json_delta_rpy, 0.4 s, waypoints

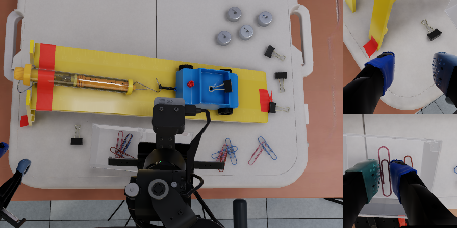R 239 -15 39, 33 -2 -94, -3 -100 1, 9. L 222 217 93, 61 -41 -68, -56 -83 0, 36. Camera 204 -35 638, 16 3 -99, 1 -100 -2

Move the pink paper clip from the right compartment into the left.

{"right": {"position": {"x": 0.5, "y": 9.5, "z": 42.2}, "rotation": {"roll": 0.4, "pitch": -0.6, "yaw": 4.6}, "grip": 0.07}}
